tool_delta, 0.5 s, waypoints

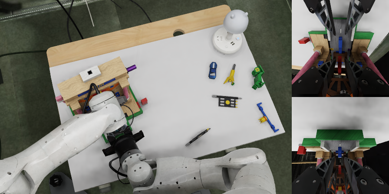R -111 1131 276, -39 49 78, -89 0 -45, 25. L -144 1090 337, -17 93 34, -89 1 -45, 24. Camera 1230, 0 95 32, 100 0 0

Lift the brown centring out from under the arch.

R500500500500500500501 L501499511499500500476
